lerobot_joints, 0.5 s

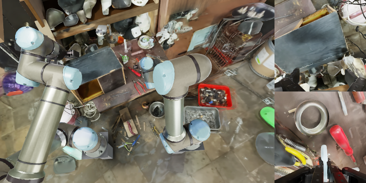R joints 105 -66 124 -183 -94 5, 560 -34 54, 56 9 -82, -17 99 -1, 8. L joints 72 -126 112 -104 -83 -14, 377 360 413, 47 0 -88, 2 100 1, 88. Camera -195 26 1057, 47 -2 -88, -7 -100 -2
{"right_j1.pos": 105.1, "right_j2.pos": -65.9, "right_j3.pos": 124.2, "right_j4.pos": -183.3, "right_j5.pos": -93.7, "right_j6.pos": 4.7, "right_grip.pos": 9, "left_j1.pos": 72.3, "left_j2.pos": -126.1, "left_j3.pos": 112.1, "left_j4.pos": -103.8, "left_j5.pos": -82.5, "left_j6.pos": -13.8, "left_grip.pos": 100}

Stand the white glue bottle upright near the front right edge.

{"right_j1.pos": 105.1, "right_j2.pos": -73.8, "right_j3.pos": 122.1, "right_j4.pos": -173.7, "right_j5.pos": -93.7, "right_j6.pos": 4.7, "right_grip.pos": 0, "left_j1.pos": 72.3, "left_j2.pos": -126.1, "left_j3.pos": 112.1, "left_j4.pos": -103.8, "left_j5.pos": -82.5, "left_j6.pos": -13.8, "left_grip.pos": 100}
